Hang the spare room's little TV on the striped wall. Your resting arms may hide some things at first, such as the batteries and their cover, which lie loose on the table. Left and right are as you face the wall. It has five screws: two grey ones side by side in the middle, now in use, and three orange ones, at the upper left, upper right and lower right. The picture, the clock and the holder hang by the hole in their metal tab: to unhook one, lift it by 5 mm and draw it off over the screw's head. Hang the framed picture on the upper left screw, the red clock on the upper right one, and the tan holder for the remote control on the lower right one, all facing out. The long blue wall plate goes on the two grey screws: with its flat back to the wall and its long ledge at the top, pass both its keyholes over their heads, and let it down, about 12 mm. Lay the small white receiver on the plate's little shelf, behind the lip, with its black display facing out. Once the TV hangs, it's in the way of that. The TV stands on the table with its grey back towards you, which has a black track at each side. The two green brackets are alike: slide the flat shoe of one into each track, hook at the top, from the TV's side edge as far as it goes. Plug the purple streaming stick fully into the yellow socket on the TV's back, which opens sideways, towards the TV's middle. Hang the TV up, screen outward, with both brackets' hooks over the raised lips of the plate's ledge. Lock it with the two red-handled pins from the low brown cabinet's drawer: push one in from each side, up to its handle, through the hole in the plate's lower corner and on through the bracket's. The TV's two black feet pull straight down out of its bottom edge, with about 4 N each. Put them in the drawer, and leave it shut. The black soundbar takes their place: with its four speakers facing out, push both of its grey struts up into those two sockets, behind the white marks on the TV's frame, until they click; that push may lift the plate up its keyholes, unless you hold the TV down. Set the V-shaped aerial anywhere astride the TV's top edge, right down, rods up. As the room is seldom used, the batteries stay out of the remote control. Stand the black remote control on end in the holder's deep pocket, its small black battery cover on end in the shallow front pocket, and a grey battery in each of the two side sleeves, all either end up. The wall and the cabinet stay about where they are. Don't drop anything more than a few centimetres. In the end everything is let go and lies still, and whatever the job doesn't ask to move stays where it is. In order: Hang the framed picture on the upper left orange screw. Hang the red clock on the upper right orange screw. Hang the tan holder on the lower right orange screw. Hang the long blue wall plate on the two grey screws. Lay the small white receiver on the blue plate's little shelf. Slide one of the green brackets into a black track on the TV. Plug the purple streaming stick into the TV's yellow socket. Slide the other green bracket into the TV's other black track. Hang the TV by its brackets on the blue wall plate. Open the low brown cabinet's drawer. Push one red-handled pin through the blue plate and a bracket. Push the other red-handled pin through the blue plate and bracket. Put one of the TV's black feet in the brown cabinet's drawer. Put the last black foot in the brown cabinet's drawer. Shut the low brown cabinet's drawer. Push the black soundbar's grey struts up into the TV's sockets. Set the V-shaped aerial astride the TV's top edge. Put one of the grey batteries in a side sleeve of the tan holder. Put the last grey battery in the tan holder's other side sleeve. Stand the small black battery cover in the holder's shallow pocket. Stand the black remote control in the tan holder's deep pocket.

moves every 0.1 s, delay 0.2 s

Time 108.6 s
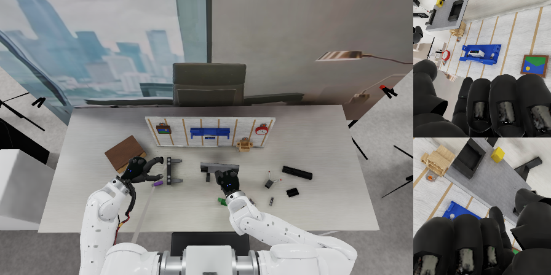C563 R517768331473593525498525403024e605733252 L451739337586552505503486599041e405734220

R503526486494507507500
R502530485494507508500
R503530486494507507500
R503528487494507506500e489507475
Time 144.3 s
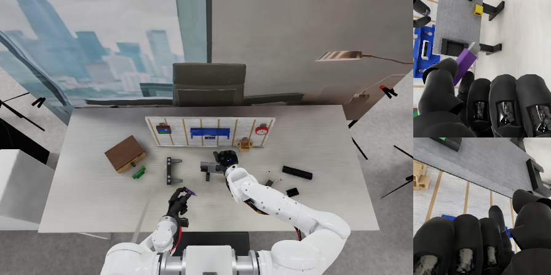C563 R511765353451587507488502401021e602729273 L479781326565479573478587545013e410735217

L529512520489489490490
L530513519488490489490
L529511520488489489490
L529511520488489490490
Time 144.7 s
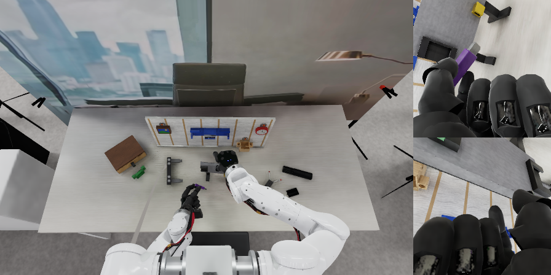C563 R511765353451587507488501401021e602729273 L490787334550485585486596525013e427745220

L528510520489490490490
L517505514494494494490
L514504513495496495490
L513506513494495495490
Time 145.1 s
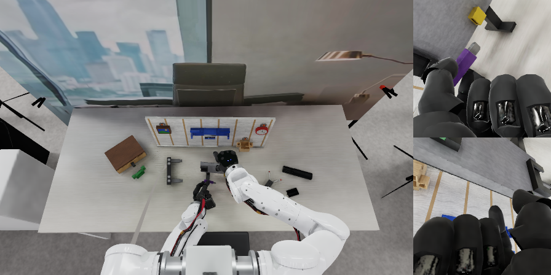C563 R511765353451587507488501401021e602729273 L499792340536492593496599510013e444750225

L514503513495495496490
L510501512497497497490
L507500512
L505499510
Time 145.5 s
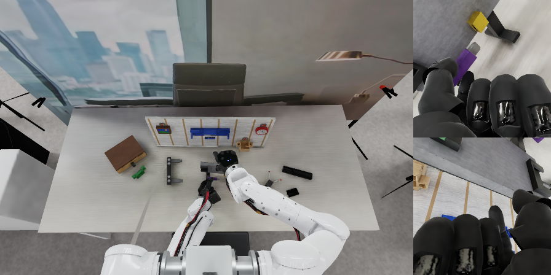C563 R511765353451587507488501401021e602729272 L503794344530498595501600502013e451751229

L505499508
L505499508
L504499508499500499490e510500505
L504498508e510500505
